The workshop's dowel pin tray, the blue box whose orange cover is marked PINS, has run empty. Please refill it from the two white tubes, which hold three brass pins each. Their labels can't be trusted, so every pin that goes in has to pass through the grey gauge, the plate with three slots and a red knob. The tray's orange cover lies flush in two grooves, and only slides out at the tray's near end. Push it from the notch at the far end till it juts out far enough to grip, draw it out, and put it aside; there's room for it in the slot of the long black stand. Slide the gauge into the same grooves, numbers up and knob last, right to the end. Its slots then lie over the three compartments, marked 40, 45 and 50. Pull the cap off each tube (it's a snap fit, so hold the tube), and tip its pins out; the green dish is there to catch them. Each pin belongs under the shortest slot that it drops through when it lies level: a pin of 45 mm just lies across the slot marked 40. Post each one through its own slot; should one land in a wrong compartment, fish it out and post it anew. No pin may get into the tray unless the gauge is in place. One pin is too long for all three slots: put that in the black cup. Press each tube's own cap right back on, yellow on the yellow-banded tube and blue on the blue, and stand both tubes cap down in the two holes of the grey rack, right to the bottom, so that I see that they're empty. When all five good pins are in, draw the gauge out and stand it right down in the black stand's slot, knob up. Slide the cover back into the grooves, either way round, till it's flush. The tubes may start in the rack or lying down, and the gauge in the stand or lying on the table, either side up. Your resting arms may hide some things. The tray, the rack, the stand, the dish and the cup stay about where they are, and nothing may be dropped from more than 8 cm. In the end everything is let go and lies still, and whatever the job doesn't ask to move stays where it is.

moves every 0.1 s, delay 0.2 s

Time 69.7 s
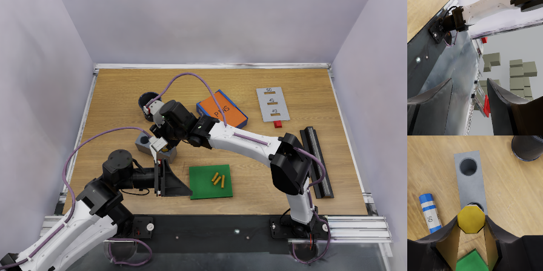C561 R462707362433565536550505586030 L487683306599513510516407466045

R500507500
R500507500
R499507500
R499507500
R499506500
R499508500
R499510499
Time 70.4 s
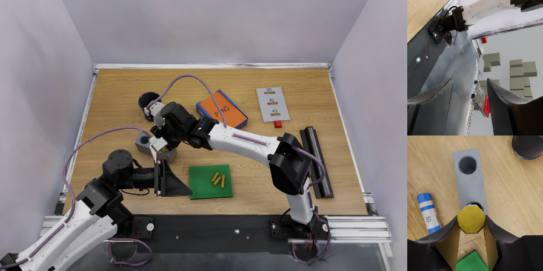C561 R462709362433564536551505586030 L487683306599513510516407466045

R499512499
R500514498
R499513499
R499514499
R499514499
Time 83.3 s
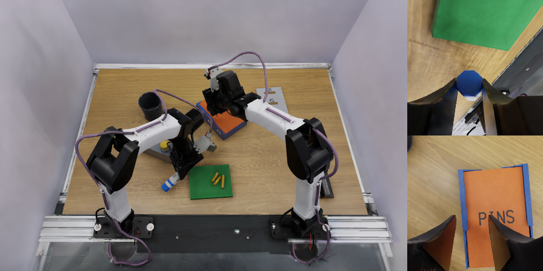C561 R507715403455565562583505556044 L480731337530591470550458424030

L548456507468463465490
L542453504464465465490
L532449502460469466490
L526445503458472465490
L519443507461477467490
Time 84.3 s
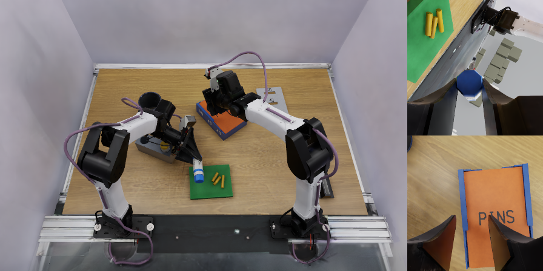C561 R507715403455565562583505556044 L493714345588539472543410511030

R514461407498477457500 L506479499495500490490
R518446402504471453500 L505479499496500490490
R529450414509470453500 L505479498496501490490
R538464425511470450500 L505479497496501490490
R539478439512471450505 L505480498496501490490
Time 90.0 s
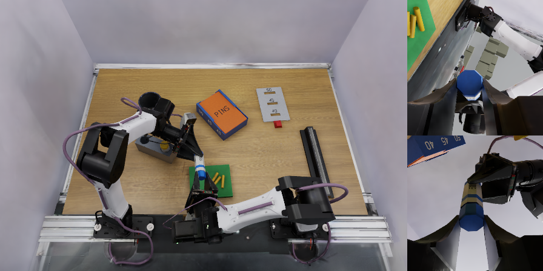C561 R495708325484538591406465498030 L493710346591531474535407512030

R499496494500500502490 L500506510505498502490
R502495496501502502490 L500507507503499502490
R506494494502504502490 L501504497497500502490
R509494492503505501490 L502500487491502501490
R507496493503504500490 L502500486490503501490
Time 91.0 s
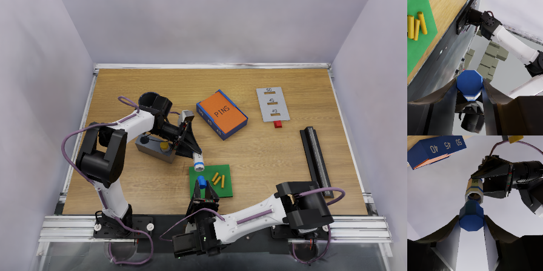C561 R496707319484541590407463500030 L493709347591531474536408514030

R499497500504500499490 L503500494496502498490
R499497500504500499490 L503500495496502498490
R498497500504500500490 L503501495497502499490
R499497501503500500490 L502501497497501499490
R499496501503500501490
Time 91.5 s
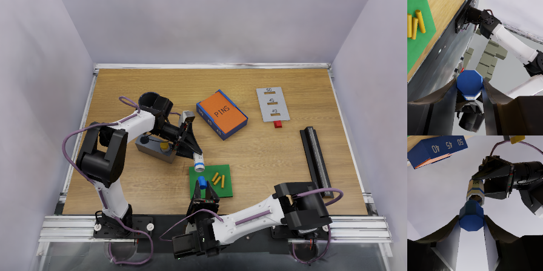C561 R496708318485541590407464500030 L493709346591530472535408515030

R500496501
R500497501
hold
hold
hold
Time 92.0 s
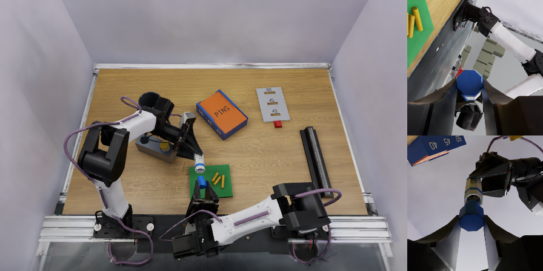C561 R496707319485538591407464499030 L494709346591529472534408516030

hold
R501499492 L505529501510514496490
R502498484499500499490 L510558501519528492490
R502498485 L513573503525531492490
R503500490 L510572497529529493490
R506502499499501497490 L502539493522518495490
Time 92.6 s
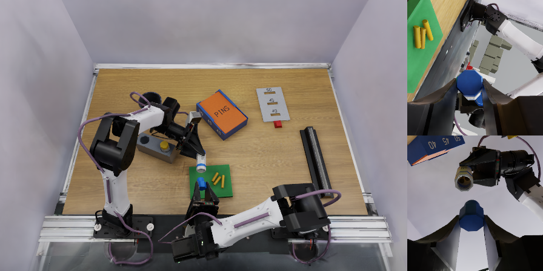C561 R495706315482538591407462498030 L498723350587528459531405502030

R505503502 L499512498516509498490
R503503501 L497500500509503501490
R503503501 L496500500505502503490
R503503501 L497498502519501500490
R502503501 L498497504533500497490
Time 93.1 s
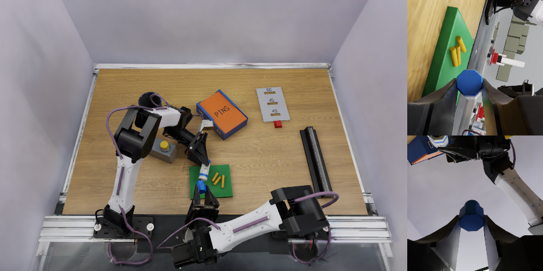C561 R496706314483538591407463498030 L500733348583528452524404485030

R501503501 L497494502539500496490
R501503501 L498488505540499496490
R501503501 L501490508537499496490
R501502501 L500496506534499498490
R501502501 L499499504531498499490
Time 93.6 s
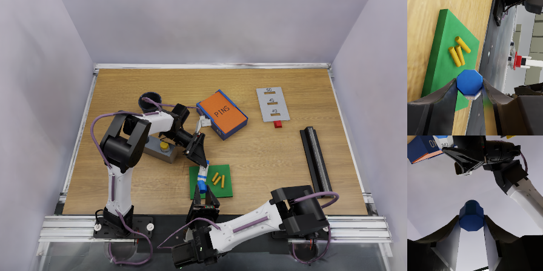C561 R496706314484538591407464498030 L499729346586536463516413454030

L498497504530497499490
L498496502523498500490
L497497501516498501490
L498500503510498502490
L497504502506498503490
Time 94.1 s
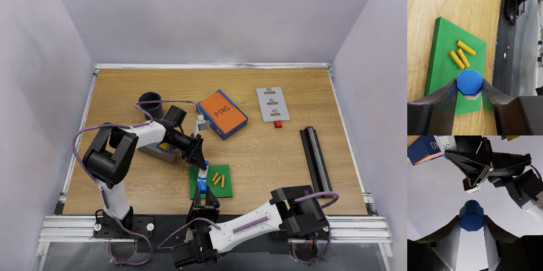C561 R496706314484539591407464499030 L499727344587540472512427433030

L497497506513497502490
L498488510520497501490
L498483511524497500490
L499481513525497499490
L499489511520497500490
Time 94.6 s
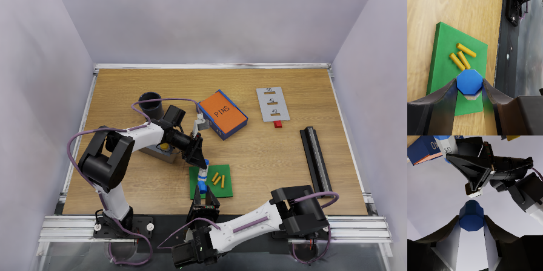C561 R496706314484539591407464499030 L499724345588540476511433427030

L497497508515497502490
L497504507511497503490
L496505506509497503490
L496505506509497503490
L496504506509497503490
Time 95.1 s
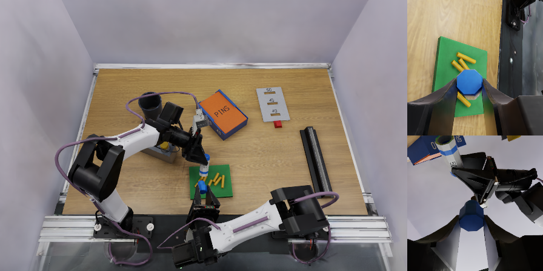C561 R496706314484539591406465499030 L499719346590539480509440420030

L494509501485497508490
L492513495462497512490
L493516495445496515490
L493517495437496515490
L491509493437494515490
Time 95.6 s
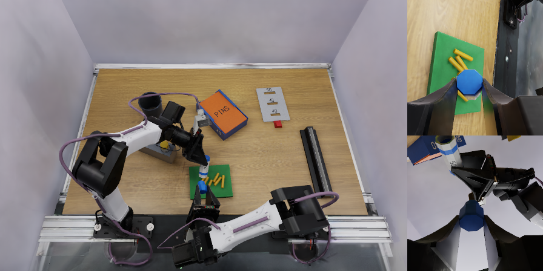C561 R496706314484539591406465499030 L500722346587541472513426434030

L492498494440492513490
L492478498446486511490
L490462501450481511490
L487445501464476508490
L485435500476473506490
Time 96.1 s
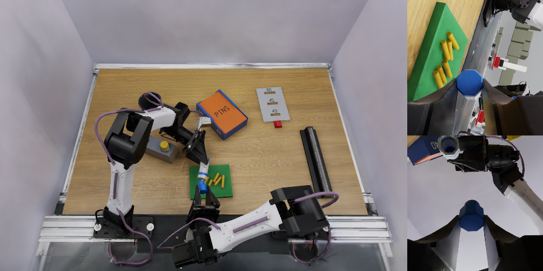C561 R496706314484539591406465499030 L498725347585530457531405494030

R498501509 L487448493491481503490
R497502518 L493466494501490500490
R497501517 L499491500501496500490
R496496511 L498509500496498503490
R494492502500499503490 L498510499495498503490
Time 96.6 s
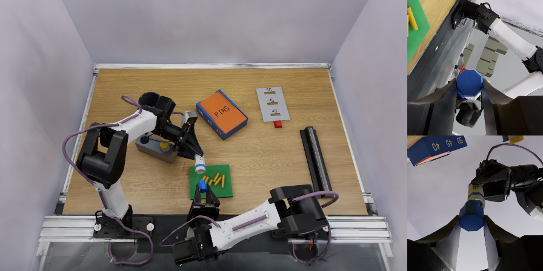C561 R497709318486539591406467500030 L494707345591528471532406511030

R496493498500498503490 L498509500497499503490
R497493498 L498509500497499503490
R498494498 L498509500497499503490
R499495499 L498508500497499502490
R500498499 L498507499497499502490
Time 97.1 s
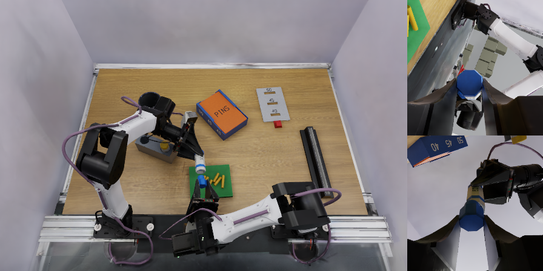C561 R496708320485539591407464500030 L494708345591528470533407513030

L498504500
L499502501
L499501502
L499501502
L499501502
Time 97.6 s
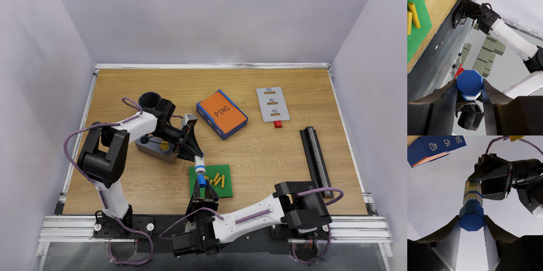C561 R496707319484539591407464499030 L494709344591528470534407516030

hold
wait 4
R499500503 L500501500500499500490
R499500506 L500503500498499500490
R499500506 L500503499
R499499505 L500502499
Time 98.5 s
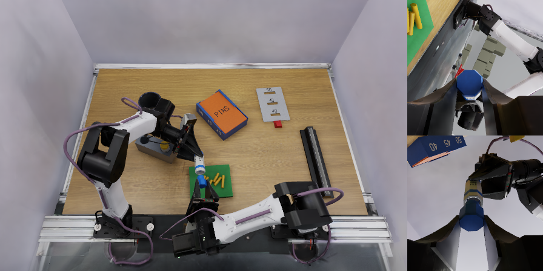C561 R496708319484539590407464499030 L494709344591529471535408516030

R499499505 L500502499
R500499505
R500499505
R500499505
R500499504
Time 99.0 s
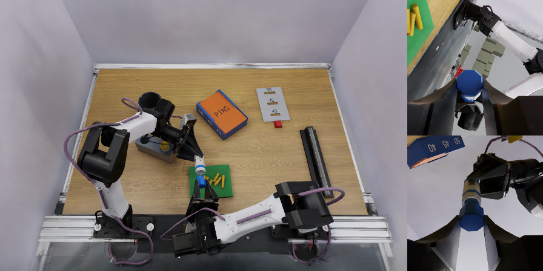C561 R495707319483539590407464498030 L494710345591529471535408517030

R500499503
R500499503
hold
hold
hold
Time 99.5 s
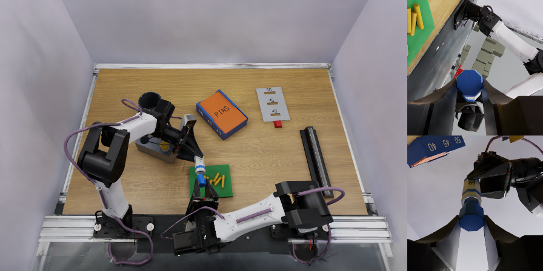C561 R495707320484539591407464499030 L494710344591529471535408518030

hold
R500500501
R499501502
R499501504
R500501505
R500501505
R500502505
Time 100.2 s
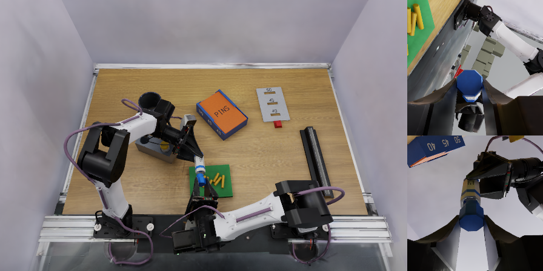C561 R495707321484539591407464499030 L494710344591529471535408518030

R500502505
R500503505
R502504511500501499490 L501496492495501499490
R503505518500503499490 L502492483491503498490
R504506519500504499490 L503489477487504498490
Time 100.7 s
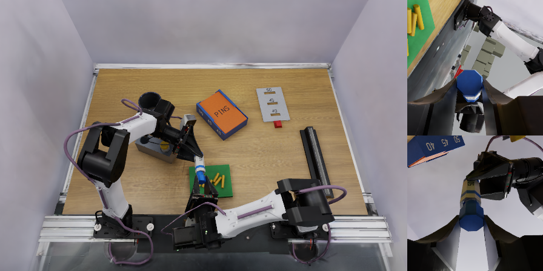C561 R495707323484539591406465498030 L494710345591529471535408518030

R505506516500504498490 L503486475486504497490
R506506511500503497490 L502487477487504498490
R506506510500503498490 L502487477487504498490
R502504503500501499490 L501493491496502499490
R499502496499498500490 L499499505504500500490
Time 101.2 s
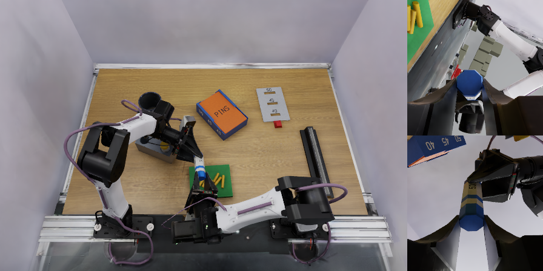C561 R495708326485538591407465500030 L494711344591528471535408520030

R499502496 L499499505504500500490
R499502496 L500499505504500500490
R499502497 L501499503504500500490
R499502498 L501499503503500500490
R499502498 L501499503503500500490
R499502498 L501499503503500500490
R499502498 L501499503503500500490
R499502498 L501499503503500500490
R499502498 L501499503503500500490
R499502498 L501499503503500500490
R500502498 L501499502503500500490
R499502498 L501499502503500500490
R500502498 L501499502503500500490
R499502498 L500499502
R499502498 L500499502
R499502498 L500499502
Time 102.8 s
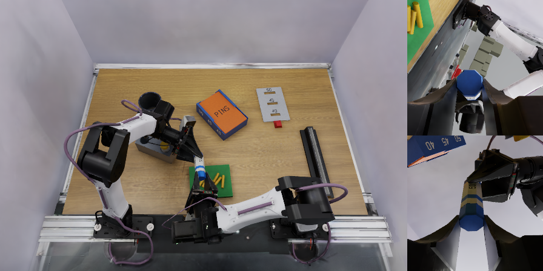C561 R495708326485538591406465500030 L494711344592528471534408520030

R499502499 L500499502
R499501499 L500499502
R499501499 L500498502
L500498501
L500498500
L500498500
L500498500
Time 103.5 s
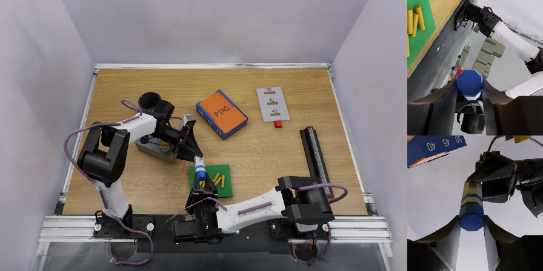C561 R495708326485539591406465500030 L494711345591529472535408518030

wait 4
R502503505502502500490 L501495490494502499490
R504506510505504499490 L502492481489503499490
R506506514505505499490 L502489474485504498490
R508507517504506498490 L502486468480505498490
R509507517503506497490 L502487470481505498490
R508508515503505496490 L502488472482504498490
